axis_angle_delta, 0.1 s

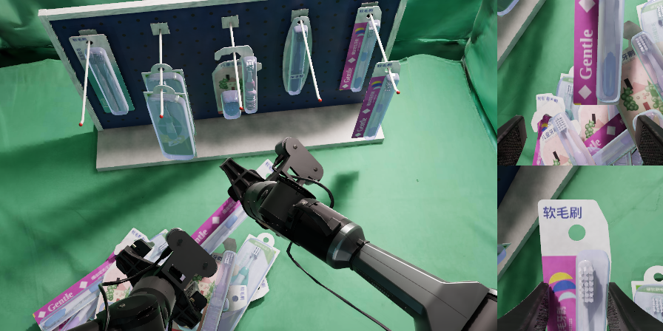R 356 16 156, 49 23 -84, -55 -67 -50, 40. L 229 141 165, 61 -1 -79, -57 -70 -43, 83. Camera -8 4 908, 49 2 -87, 0 -100 -2

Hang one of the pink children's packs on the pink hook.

right position: 2.9 -5.9 2.3; rotation: -0.06 -0.65 0.75 15.4; gripper: 2.9
left position: -0.9 3.8 0.0; rotation: -0.40 0.50 0.77 19.0; gripper: 9.9
